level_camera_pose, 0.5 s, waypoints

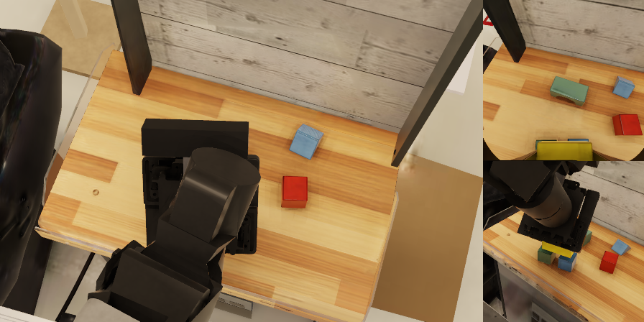R -39 694 211, 3 71 70, 100 -1 -4, 58. Camera 753, 0 93 36, 100 0 0
R490674303503571570600499496058

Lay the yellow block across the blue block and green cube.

R490675303501571571600500497053
